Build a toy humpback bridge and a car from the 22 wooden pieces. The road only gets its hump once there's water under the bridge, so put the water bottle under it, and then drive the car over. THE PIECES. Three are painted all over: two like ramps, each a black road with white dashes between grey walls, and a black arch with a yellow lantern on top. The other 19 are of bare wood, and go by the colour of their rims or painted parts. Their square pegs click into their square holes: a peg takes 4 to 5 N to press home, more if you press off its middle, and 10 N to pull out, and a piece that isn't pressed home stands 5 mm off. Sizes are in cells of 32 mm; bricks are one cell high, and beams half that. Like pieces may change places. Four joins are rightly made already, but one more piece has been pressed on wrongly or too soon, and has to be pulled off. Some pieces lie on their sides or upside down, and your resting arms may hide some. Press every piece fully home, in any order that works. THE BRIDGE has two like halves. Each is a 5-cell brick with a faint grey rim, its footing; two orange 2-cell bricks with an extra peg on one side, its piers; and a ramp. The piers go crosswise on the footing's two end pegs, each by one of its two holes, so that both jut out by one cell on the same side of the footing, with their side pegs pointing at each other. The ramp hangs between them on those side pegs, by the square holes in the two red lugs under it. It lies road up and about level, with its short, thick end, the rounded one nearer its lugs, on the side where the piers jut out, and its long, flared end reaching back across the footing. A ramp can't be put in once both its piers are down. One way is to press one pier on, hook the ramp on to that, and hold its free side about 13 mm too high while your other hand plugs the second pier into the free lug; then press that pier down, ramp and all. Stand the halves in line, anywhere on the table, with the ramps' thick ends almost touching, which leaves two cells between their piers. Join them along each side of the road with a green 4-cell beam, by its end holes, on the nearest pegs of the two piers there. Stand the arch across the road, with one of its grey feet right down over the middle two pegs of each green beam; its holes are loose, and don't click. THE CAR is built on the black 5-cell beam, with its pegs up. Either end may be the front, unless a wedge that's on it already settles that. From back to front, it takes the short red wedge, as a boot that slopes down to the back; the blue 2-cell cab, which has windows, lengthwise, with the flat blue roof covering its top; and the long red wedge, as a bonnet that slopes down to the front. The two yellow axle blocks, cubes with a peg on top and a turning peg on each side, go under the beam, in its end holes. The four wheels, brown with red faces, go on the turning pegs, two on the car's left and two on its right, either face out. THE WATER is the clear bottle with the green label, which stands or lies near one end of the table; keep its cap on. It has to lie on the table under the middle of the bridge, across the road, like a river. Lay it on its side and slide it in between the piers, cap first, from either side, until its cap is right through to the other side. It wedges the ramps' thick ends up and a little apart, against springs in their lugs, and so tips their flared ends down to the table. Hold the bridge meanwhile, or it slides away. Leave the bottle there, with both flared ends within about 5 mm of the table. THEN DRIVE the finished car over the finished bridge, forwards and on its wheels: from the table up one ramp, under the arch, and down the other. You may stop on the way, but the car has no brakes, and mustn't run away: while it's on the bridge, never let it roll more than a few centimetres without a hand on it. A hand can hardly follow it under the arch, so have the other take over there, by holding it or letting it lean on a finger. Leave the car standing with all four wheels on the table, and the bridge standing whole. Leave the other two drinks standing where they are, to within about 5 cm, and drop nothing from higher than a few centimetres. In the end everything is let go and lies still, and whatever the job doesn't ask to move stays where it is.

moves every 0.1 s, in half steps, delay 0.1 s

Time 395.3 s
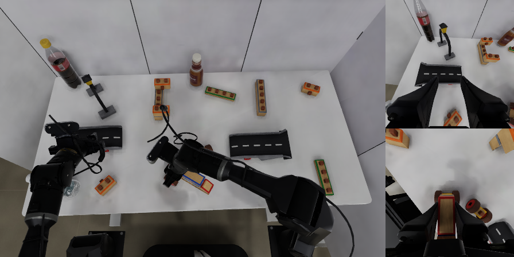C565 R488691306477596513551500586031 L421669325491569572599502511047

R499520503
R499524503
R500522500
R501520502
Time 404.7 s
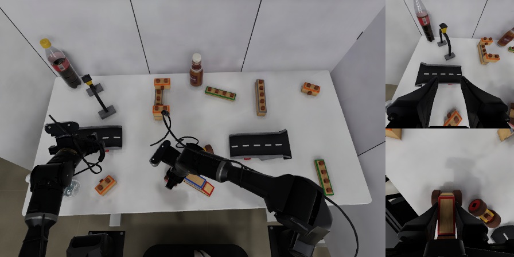C565 R490698305478597512551501586031 L421669325491569572599502511047

R498480501
R498482501
R498482501
R498482501
R498482501
R498482501
R498484501
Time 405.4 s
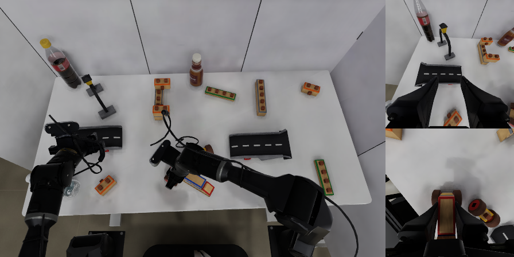C565 R490697305478597512551501586031 L421669325491569572599502511047

R498488501
R499494498
hold
hold
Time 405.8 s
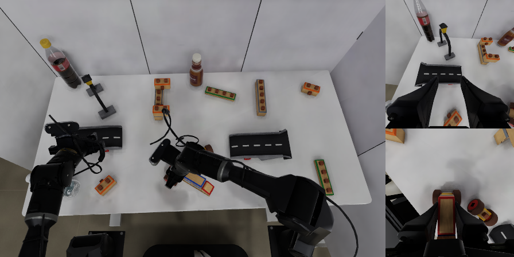C565 R489696305477596513551501586031 L421669325491569572599502511047

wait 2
R500502500
R498506501
R498508501
R498508501
R498510501
R498512501
R498514501
R498518501
R500520500
R500522500
R500522500
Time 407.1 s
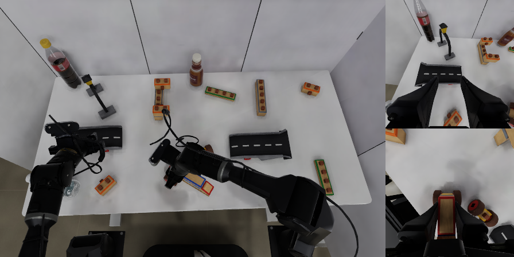C565 R489696305476596513551501586031 L421669325491569572599502511047

R500520500
R502520499
R502520499
R502520499
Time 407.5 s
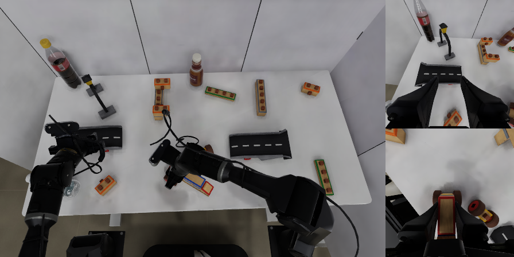C565 R489696305476596513551501586031 L421669325491569572599502511047

R500518500
R500518500
R500514500
R502514499
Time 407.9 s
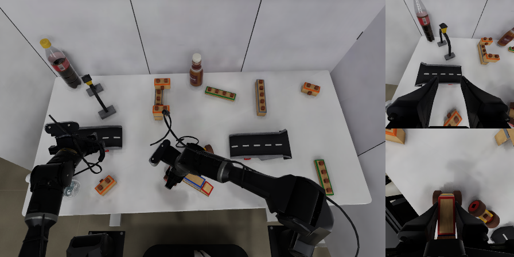C565 R489697305476596513551501586031 L421669325491569572599502511047

R502516499
R502514499
R502514499
R502516499
R502514499
R502516499
R502514499
R502514499
R504510498
R506504498
R506502498
R506498498
R506494498
R506490498
R502488499
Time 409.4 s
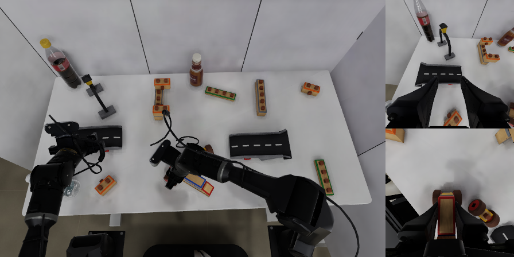C565 R489697305477596513551501586031 L421669325491569572599502511047

R500484500
R498486501
R500488500
R498494501
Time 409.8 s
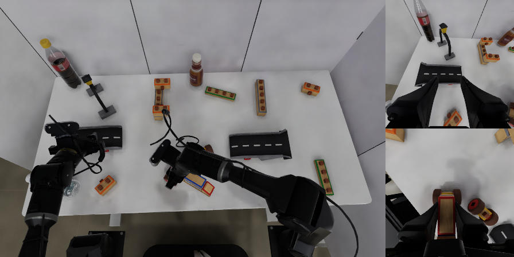C565 R490696305477597513551501586031 L421669325491569572599502511047

R498498501
hold
R498500501
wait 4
R498502501
R498504501
R498506501
R500508500
R502510499
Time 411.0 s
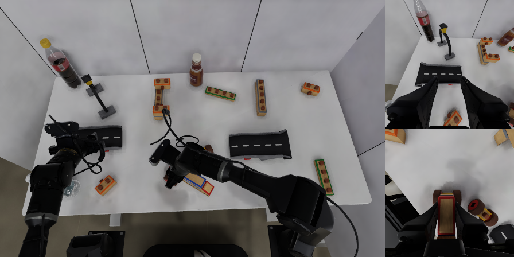C565 R489696305476596513551501586031 L421668325491569572599502511047

R502512499
R502512499
R502514499
R504516498
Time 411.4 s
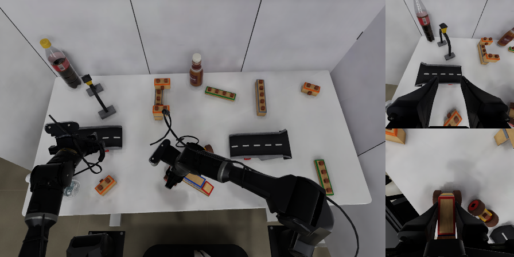C565 R489696305476596513551501586031 L421668325491569572599502511047

R504516498
R502516499
R502516499
R502516499
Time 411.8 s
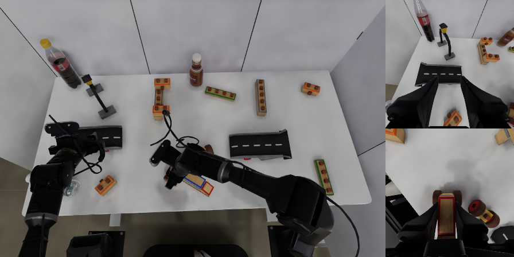C565 R489697305475596513551501586031 L421668325491569572599502511047

R504516498
R506516498
R506516498
R506516498
R506516498498500494490
R506516498498500494490
R506514498
R506516498
R506516498
R506516498
R506514498
R506516498
R507508497
R507502497498500494490
R507498497
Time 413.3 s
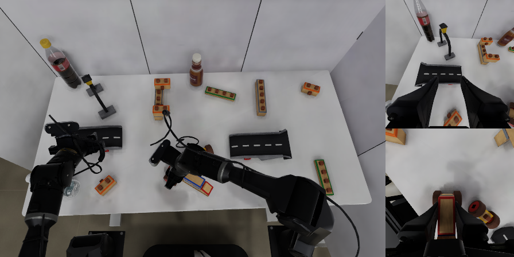C565 R489697305475596514551501586031 L421668325491569572599502511047

R506494498
R504486498
R504480500
R503478501
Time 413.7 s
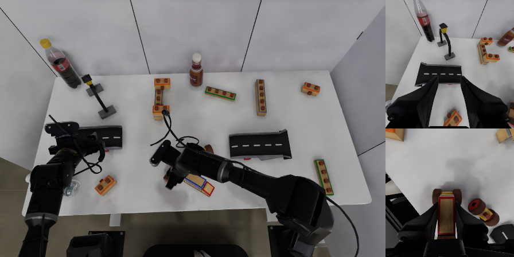C565 R490697305477597512551501586031 L421668325491569572599502511047

R503476501
R501478502
R501482502
R499488503
